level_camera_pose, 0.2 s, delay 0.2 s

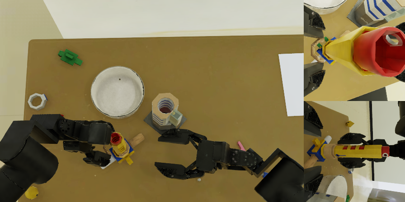R 17 1039 145, -95 26 14, 14 -1 99, 58. L -120 1073 165, 49 87 -5, -12 1 -99, 47. Camera 1156, 0 96 27, 100 0 0
R504760286405526514514499599058 L470768291549587495488501401047

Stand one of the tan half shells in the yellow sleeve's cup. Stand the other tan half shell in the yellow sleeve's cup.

R504760286405526514514499599059 L474768291548588495487501401003
